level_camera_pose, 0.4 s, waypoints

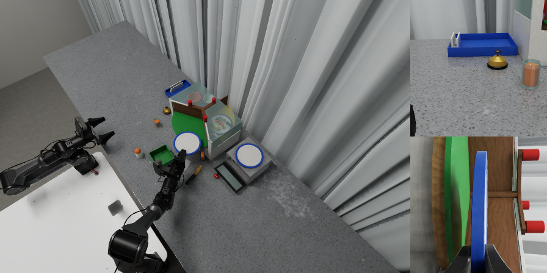R -97 936 511, 28 7 96, 4 -100 6, 6. L -479 972 679, 80 6 60, 60 0 -80, 100. Camera 1065, 0 84 54, 100 0 0
R476734378528507596504400506006 L380743420580506560560500420100

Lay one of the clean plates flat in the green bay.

R476738386526507596503400506000
